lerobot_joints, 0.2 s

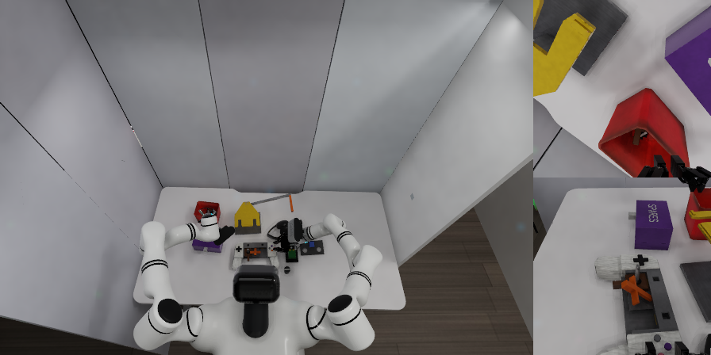R joints 44 94 -124 -43 -69 -62 85, 374 -86 83, 4 66 -75, 100 -5 1, 25. L joints -63 -85 156 74 139 62 -119, 509 238 121, 55 22 -81, -62 75 -22, 11. Camera -121 -16 1337, 57 -2 -82, -1 -100 1
{"right_j1.pos": 43.8, "right_j2.pos": 94.1, "right_j3.pos": -124.3, "right_j4.pos": -42.9, "right_j5.pos": -68.8, "right_j6.pos": -61.7, "right_j7.pos": 85.5, "right_grip.pos": 40, "left_j1.pos": -63.4, "left_j2.pos": -84.8, "left_j3.pos": 156.2, "left_j4.pos": 74.0, "left_j5.pos": 139.2, "left_j6.pos": 61.5, "left_j7.pos": -118.8, "left_grip.pos": 18}

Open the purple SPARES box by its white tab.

{"right_j1.pos": 43.8, "right_j2.pos": 94.1, "right_j3.pos": -124.3, "right_j4.pos": -42.9, "right_j5.pos": -68.8, "right_j6.pos": -61.7, "right_j7.pos": 85.5, "right_grip.pos": 40, "left_j1.pos": -53.7, "left_j2.pos": -81.3, "left_j3.pos": 153.0, "left_j4.pos": 91.9, "left_j5.pos": 149.1, "left_j6.pos": 69.5, "left_j7.pos": -135.5, "left_grip.pos": 0}
